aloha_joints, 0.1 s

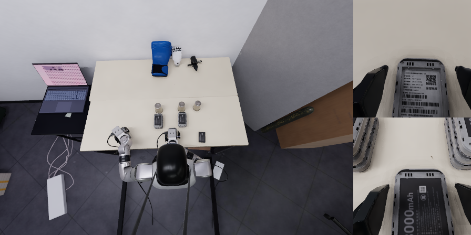R joints -17 -3 51 -19 44 36 -75, 258 3 27, 81 -1 -58, 0 -100 2, 73. L joints -2 41 14 -7 -66 37 43, 282 375 39, 64 50 -58, 62 -79 0, 73. Camera 0 -15 1006, 35 -2 -94, -6 -100 0
[-0.040, 0.721, 0.252, -0.129, -1.152, 0.640, 0.749, 0.89, -0.303, -0.054, 0.888, -0.333, 0.775, 0.637, -1.314, 0.89]

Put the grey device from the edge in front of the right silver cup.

[-0.040, 0.721, 0.252, -0.129, -1.152, 0.640, 0.749, 0.89, -0.310, -0.052, 0.885, -0.333, 0.775, 0.632, -1.310, 0.90]
